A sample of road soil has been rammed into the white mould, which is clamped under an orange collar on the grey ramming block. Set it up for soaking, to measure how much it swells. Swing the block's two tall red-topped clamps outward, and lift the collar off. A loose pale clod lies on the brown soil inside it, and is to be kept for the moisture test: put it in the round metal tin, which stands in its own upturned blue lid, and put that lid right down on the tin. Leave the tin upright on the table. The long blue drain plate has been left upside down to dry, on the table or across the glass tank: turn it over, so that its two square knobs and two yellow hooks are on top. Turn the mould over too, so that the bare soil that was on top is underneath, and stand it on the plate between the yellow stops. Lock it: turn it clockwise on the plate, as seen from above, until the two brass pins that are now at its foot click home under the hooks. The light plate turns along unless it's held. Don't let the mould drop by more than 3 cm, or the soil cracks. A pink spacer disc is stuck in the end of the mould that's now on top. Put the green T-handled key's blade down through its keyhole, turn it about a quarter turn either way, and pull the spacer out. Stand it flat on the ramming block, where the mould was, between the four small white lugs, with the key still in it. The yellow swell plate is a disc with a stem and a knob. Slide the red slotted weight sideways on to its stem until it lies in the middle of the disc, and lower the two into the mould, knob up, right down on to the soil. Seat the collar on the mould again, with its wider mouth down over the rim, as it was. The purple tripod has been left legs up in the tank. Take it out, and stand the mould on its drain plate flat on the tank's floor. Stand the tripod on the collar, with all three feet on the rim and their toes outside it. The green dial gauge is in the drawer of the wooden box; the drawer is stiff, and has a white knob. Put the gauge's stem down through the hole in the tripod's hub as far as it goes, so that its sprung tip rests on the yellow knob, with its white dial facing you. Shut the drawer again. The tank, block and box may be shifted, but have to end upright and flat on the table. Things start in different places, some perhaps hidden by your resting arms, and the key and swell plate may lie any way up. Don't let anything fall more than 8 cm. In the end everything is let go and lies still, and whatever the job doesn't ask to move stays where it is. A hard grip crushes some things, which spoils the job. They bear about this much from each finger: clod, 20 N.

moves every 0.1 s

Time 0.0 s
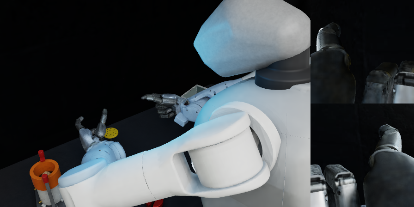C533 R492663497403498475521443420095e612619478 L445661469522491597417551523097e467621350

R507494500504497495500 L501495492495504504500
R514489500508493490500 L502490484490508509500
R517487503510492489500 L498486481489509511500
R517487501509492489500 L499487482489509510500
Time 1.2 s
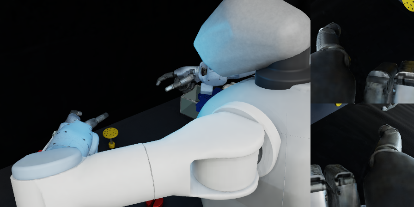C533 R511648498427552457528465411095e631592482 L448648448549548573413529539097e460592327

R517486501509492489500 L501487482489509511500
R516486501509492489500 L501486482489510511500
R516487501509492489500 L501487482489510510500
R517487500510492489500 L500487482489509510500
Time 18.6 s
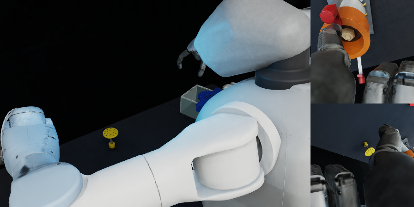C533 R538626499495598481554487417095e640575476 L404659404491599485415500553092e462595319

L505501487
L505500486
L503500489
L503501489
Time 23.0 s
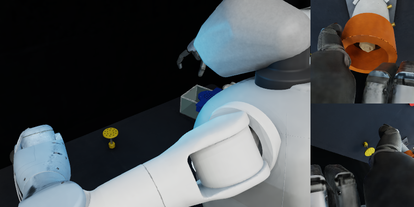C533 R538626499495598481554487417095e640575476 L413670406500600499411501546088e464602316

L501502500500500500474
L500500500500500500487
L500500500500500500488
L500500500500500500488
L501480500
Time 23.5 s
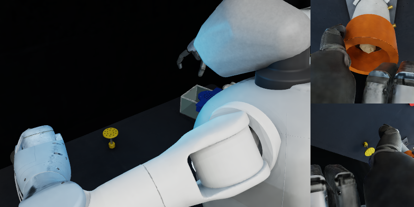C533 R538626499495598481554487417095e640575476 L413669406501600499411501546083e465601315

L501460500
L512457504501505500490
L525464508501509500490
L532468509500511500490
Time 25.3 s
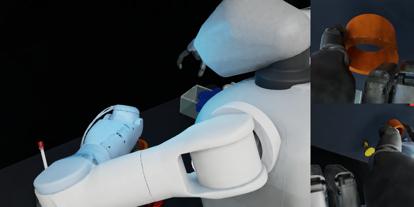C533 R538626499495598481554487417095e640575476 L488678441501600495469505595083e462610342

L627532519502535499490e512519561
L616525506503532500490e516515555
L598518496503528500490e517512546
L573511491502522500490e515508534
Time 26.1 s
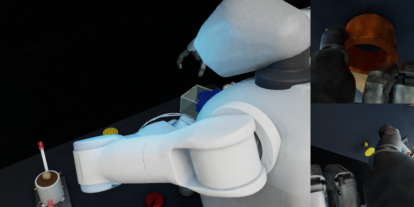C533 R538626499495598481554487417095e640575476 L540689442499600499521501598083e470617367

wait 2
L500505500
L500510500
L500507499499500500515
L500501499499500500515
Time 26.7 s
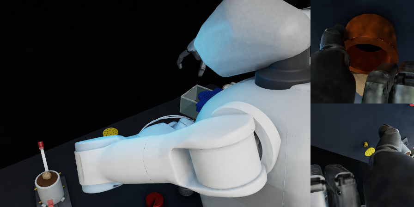C533 R538626499495598481554487417095e640575476 L540692442499600499521501598087e470618367

L500500500500500500510
hold
hold
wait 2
L500480500
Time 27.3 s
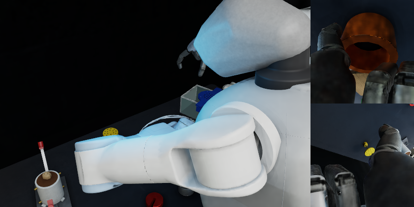C533 R538626499495598481554487417095e640575476 L540692442499600499521501598093e470617367

L500460500
L499465501500500500460
L499478500500500500460
L500490500500500500476
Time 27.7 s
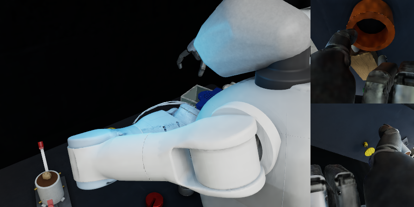C533 R538626499495598481554487417095e640575476 L540678442499600499521501598051e468613366

L500498500
hold
hold
hold
L492500503500496499500e499501496
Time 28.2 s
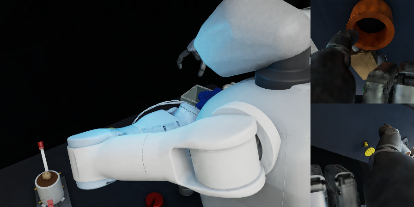C533 R538626499495598481554487417095e640575476 L539678442500600499520501598047e467613365

L469500510499487497500e495502484
L436500517498477495500e491502470
L404501516498467493500e489501457
L377501505499459493500e490498447
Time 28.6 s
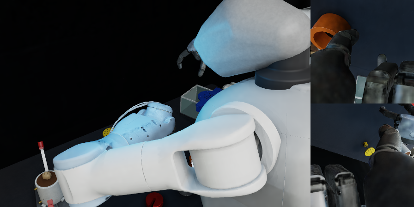C533 R538626499495598481554487417095e640575476 L507678448509600498481503598047e464613351

L357499488500455494500e492494441
L346495467500454495500e496489439
L347488447502455497500e500485441
L360480434503459500500e504482446
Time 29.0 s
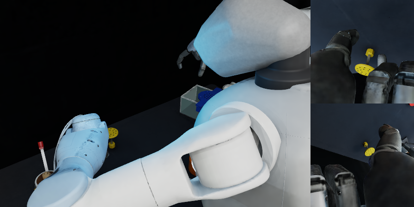C533 R538626499495598481554487417095e640575476 L444674432514599509424504565047e463608328

L383476431503465502500e506481456
L415477441503474502500e506484468
L451484462502485501500e504489481
L482494485500494501500e502496493
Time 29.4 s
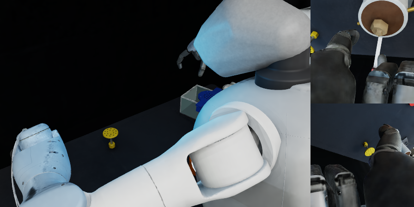C533 R538626499495598481554487417095e640575476 L414666412508598516408501538047e465602315

L497499497
hold
hold
hold
L500505500
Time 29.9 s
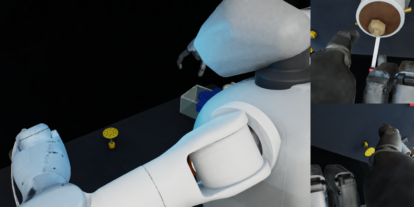C533 R538626499495598481554487417095e640575476 L413666411507599515407501537047e465603315

L500511500
L500515499
L500515499
L501514499
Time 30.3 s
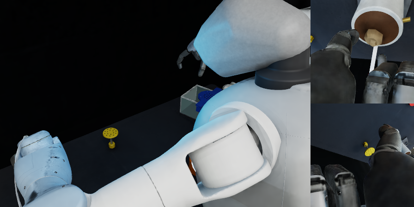C533 R538626499495598481554487417095e640575476 L413672411507599515407500537047e465604316

L501513499
L500508500500500500495
L500502500500500500495
L500500500500500500492
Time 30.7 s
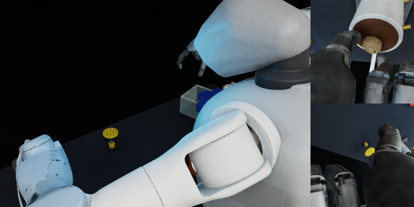C533 R538626499495598481554487417095e640575476 L413674411507599515407501537040e465605316

L500500500500500500492
L500500500500500500492
L500500500500500500492
L500500500500500500492
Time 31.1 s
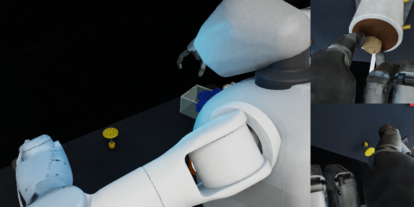C533 R538626499495598481554487417095e640575476 L413674411507599515407501537025e465605316

L500500500500500500492
L500500500500500500492
L500500500500500500493
L500500500500500500495
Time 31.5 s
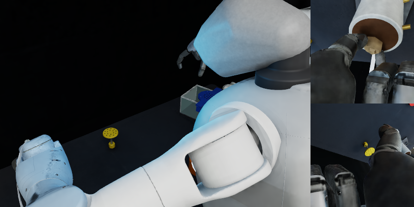C533 R538626499495598481554487417095e640575476 L413674411507599515407501537022e465605316

L500500500500500500495
L506481501500502500506
L511462501500504500500
L522459501501508500500
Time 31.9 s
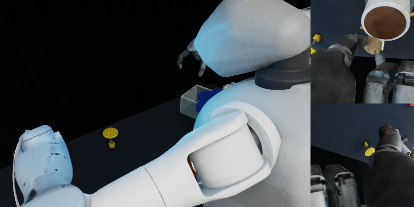C533 R538626499495598481554487417095e640575476 L418665411508599515409501542022e465601313

L533465501501511500500
L537467501500512500500
L538467501500513500500
L538467501500513500500
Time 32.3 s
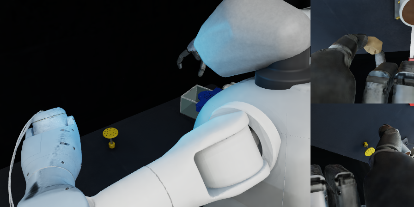C533 R538626499495598481554487417095e640575476 L434650412511598514419501558022e467595307

L537467501500513500500
L537467502500513500500
L538467502500512500500
L521481501500507500500
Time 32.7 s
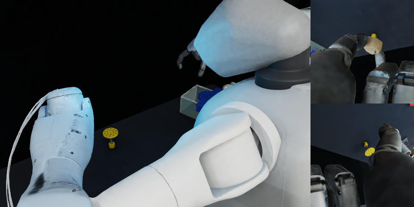C533 R538626499495598481554487417095e640575476 L449638413513598511430501572022e469591304

L504495500
hold
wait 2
L506508502499502500500e499502502
L522529509498507501500e495509510
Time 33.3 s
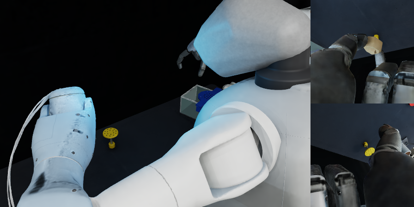C533 R538626499495598481554487417095e640575476 L452640414513599510433501574022e468592305

L547554517497515501500e491519520
L572570519496523499500e489527529
L594574516497528498500e490531535
L609568509499531498500e493533537
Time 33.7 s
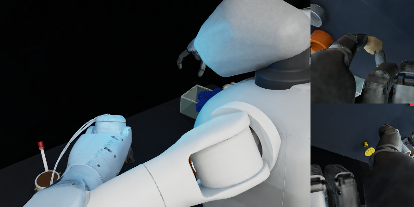C533 R538626499495598481554487417095e640575476 L484669421515599500462505592022e465602316

L614556499501533497500e497533536
L606540490503530496500e501529532
L586525486504524496500e502522524
L553513489503515497500e502514515
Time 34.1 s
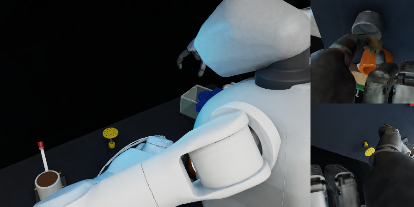C533 R538626499495598481554487417095e640575476 L524685417519598498501502600022e464613328

L520504495501505498500e501506506
L504500499
hold
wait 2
L501504500
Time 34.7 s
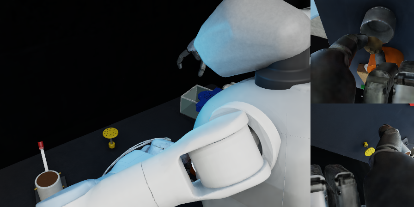C533 R538626499495598481554487417095e640575476 L527685416520598498503501600022e465614329

L501508500
L500509500
L500507500
L501506500
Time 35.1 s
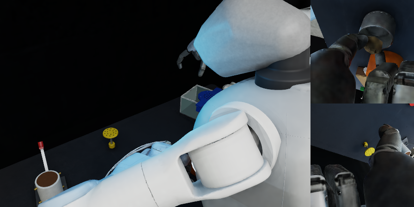C533 R538626499495598481554487417095e640575476 L527688416520598498503501600022e465615330

L501506499
L500505499
L500503500500500500519
L500501500500501500519
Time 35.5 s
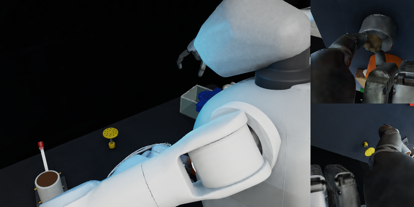C533 R538626499495598481554487417095e640575476 L527690416520598498503501600029e465616330

L500500500500501500509
hold
hold
hold
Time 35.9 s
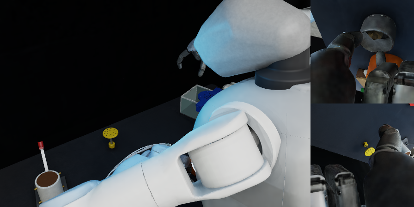C533 R538626499495598481554487417095e640575476 L527690416520598498504501600034e465616330

L500490500500500500540
L500480500500500500540
L499487501500499500526
L499497500500499500508
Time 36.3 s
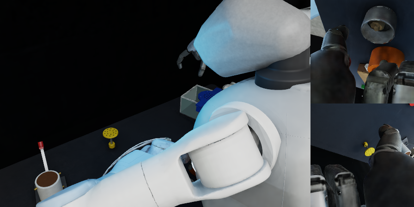C533 R538626499495598481554487417095e640575476 L527685416520598498503501600076e465614329

hold
hold
hold
L496501499499500501500e499498500
L486504495499500503500e497492498
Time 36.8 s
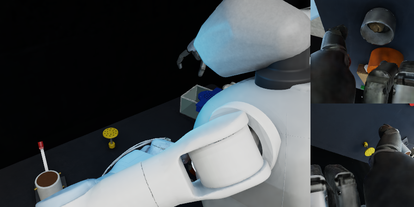C533 R538626499495598481554487417095e640575476 L526686416519598497503502600077e464613329

L472507490498499506500e495483493
L457509486497498509500e494476489
L445508481496496511500e495471484
L436506476495494512500e497468479
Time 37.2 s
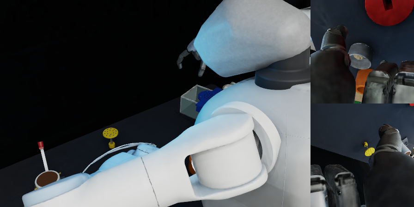C533 R538626499495598481554487417095e640575476 L507689408506600492498508600077e463603323

L430503472496492511500e501467474
L428498469497490510500e506468469
L430495466498489509500e511473465
L436493464499487508500e516479463
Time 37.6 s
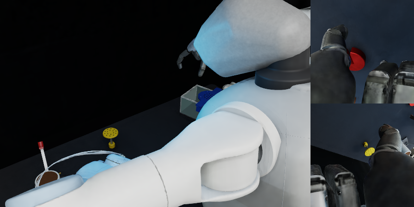C533 R538626499495598481554487417095e640575476 L478689394494599487482512598077e466591310

L446492465500486505500e519486463
L458493469503486502500e522495464
L469496473504487500500e523502467
L481500476504489498500e522507472
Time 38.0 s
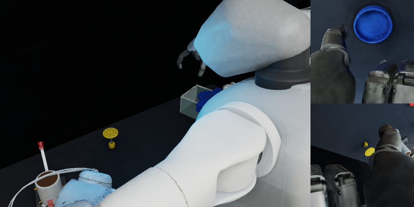C533 R538626499495598481554487417095e640575476 L462687381494599489464508593077e474589296

L489502485506490497500e522514476
L492500496508491497500e521519480
L497500502507494497500e515517487
L501501501505496498500e511512492
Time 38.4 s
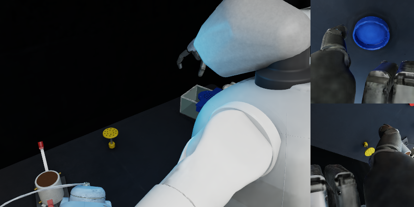C533 R538626499495598481554487417095e640575476 L460688378499600497454502589077e481595289

L501501501503498499500e506507495
Le502503498
hold
hold
